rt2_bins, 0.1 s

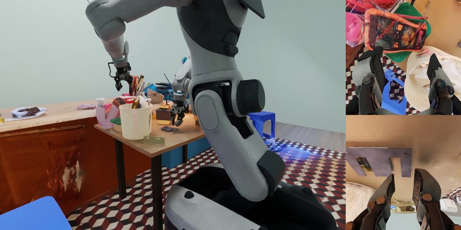R 181 34 45, 2 20 -98, -98 -18 -6, 26. L 436 199 256, 27 -30 -91, -76 -65 -1, 59. Camera -515 811 352, 66 -71 -23, -74 -68 0

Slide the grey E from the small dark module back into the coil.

0 128 128 128 128 128 128 197 128 128 128 128 128 128 129
